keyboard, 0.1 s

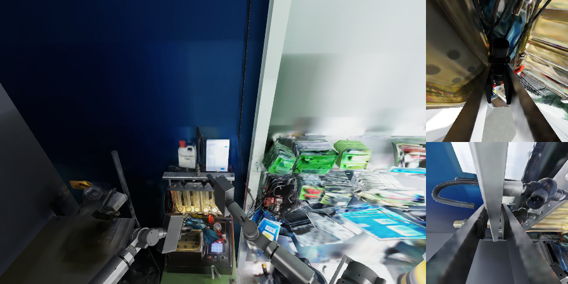R -25 635 643, -51 0 86, 0 100 1, 17. L -136 919 555, 61 64 47, 22 -70 67, 12. Base. Camera 1031, -1 55 83, 100 1 0

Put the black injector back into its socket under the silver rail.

R> x17 L> a1 r4 x12
